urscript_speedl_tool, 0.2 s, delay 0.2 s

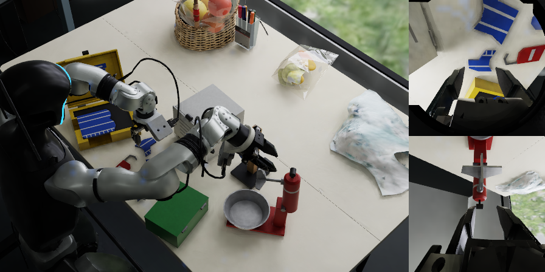R 157 968 745, 73 68 -10, 13 1 99, 39. L -155 1165 978, -2 100 -1, -75 -2 -67, 58. Camera 1200, 0 76 65, 100 0 0

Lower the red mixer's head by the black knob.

speedl(in_tool([0.003, 0.009, -0.005, -0.02, -0.01, 0.01]), a=5) # right
rq_move(137) # right
speedl(in_tool([0.002, 0.000, 0.000, 0.00, 0.00, 0.00]), a=5) # left
rq_move(71) # left
